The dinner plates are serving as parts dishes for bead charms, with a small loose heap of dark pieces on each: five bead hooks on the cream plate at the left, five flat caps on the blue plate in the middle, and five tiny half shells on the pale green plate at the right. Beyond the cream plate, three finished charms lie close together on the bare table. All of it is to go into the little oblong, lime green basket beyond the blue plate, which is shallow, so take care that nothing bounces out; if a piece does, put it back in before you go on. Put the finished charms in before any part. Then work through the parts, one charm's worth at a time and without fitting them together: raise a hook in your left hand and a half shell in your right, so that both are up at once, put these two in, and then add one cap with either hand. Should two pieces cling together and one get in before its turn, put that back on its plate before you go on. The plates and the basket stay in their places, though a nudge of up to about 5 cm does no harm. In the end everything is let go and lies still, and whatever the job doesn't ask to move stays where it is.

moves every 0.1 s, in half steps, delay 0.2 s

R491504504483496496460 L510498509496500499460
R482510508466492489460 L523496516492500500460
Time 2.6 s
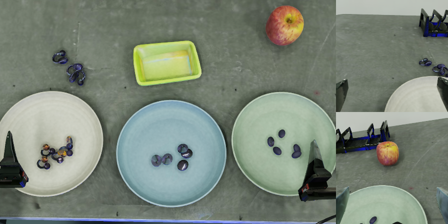C570 R570683299490523597598519506088 L427686304499525597600497502088

R475508510447486483470 L551486537480500499471
R475512510433484477489 L569480554467498498490
R476514506428480476500 L590474571450498496500
R477520503424480475500 L598478578435496496500
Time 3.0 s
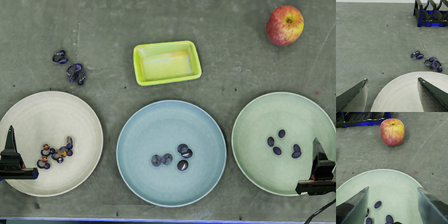C570 R566685301486548587599515508046 L434686308502538593600498499048

R478520499424478475500 L604490573420498497500
R478520497422478475500 L602502562412500497500
R479520495421478477500 L604504556410502496500
R477518492421480477500 L604504552410504498500
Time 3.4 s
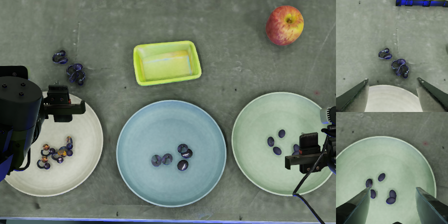C570 R562687303488584553599505515044 L454679325503571570600495500047

R478516490431482479500 L594506544424504500500
R478514490441484481500 L584506535436504501500
R490510489466490489500 L557508518456502504500
R499506487484496496500 L534512504470500505500
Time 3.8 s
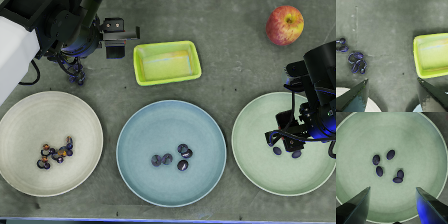C570 R557689305497599510597501526044 L474676340507595529600492500047

R502500490494498499500 L510512492483500504500
R501500494 L502512492491500504500
R501500494 L497512495493500502500
R501500496 L499512498
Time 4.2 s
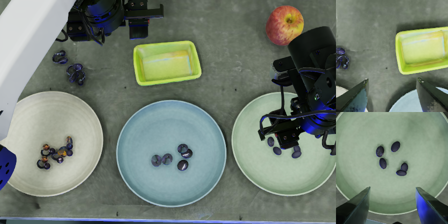C570 R556690304499600500596500528044 L481676342507599515600492501047

L499516498
L497516497
L497510497
L498504500
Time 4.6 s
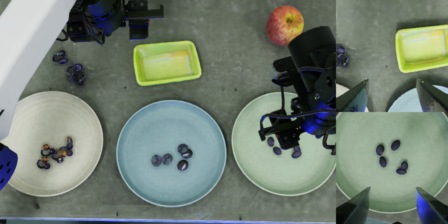C570 R556690304500600499596500529044 L481676342507599513600493501047

hold
hold
hold
hold
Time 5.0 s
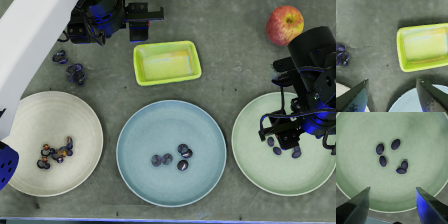C570 R556690304500600499596500529044 L481677342507599512600493501047

L490512500
L478524499497502503500
L451552498492506506500
L426574500488510507500
L413588501485514509500
L415588502485516509500
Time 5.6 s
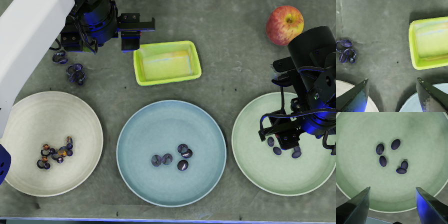C570 R556690304500600499596500529044 L475685340503600506600497499047

L442564502492512506500
L463544501497508503500
L487518503501506502500
L495504505
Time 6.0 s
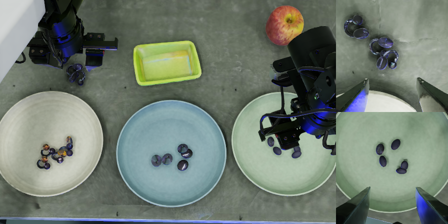C570 R556690304500600499596500529044 L460700339498600497600501495047

L499496506
L499496504
L498498501
hold
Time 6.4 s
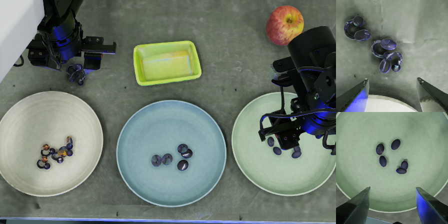C570 R556690304500600499596500529044 L459702339498600497600502493047

hold
L500496502
hold
hold
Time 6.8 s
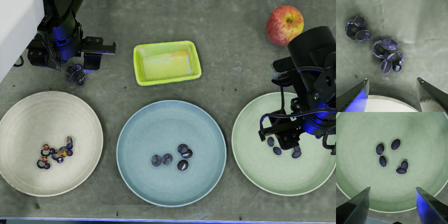C570 R556690304500600499596500529044 L459701339497600497600502492047

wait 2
L499514498
L497530495
L497554495
L499568498
L500556500
L501540502
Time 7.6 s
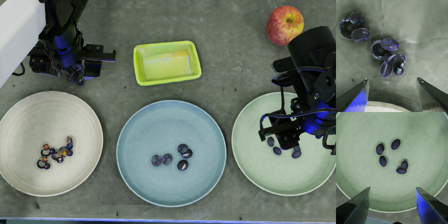C570 R556690304500600499596500529044 L458710338497600497600502492047

L501518504500500498483
L500510502500500500483
L500506498500500500478
L500504498498500500486
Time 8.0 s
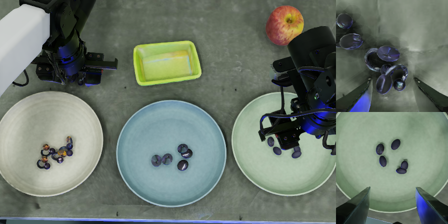C570 R556690304500600499596500529044 L458714338498600498600502492036

L499490498498500501492
L499476498498500501494
L499442498500500500494
L499416498500500500494
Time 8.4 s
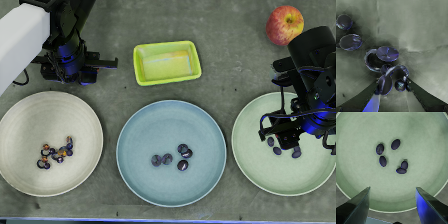C570 R556690304500600499596500529044 L459713338498600498600502492024

L499424496500500500504
L498450491
L497480489
L499492496
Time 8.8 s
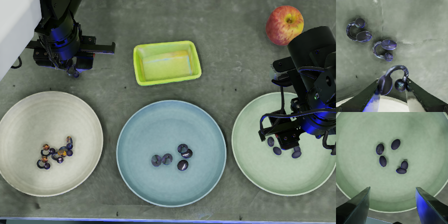C570 R556690304500600499596500529044 L459700339498600499600502492024

L499498498
hold
hold
hold
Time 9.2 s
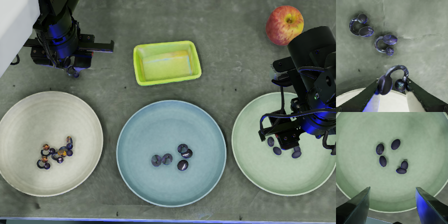C570 R556690304500600499596500529044 L458698339498600498600502492024

L515502499500504500500
L526502502500506500500
L560504509504520499500
L588506511507532498500
L617508517514550495500
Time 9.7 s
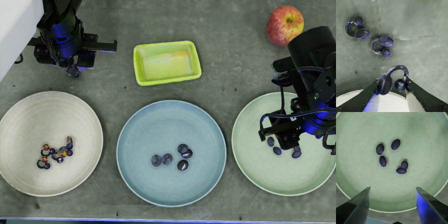C570 R556690304500600499596500529044 L462698339498600499599502488024

L631508522518562494500
L636508525520568493500
L636508525520570493500
L622516524516558496500
